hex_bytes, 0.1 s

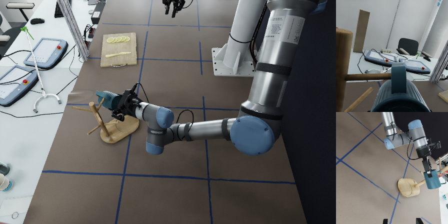R 9 624 1041, -22 64 -74, -78 -57 -25, 41. L -256 802 606, -80 34 50, 43 -28 86, 74. Camera 1011, 0 82 57, 100 1 0

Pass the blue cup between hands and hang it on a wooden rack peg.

8008008008008008008647FF7E980180080080099E
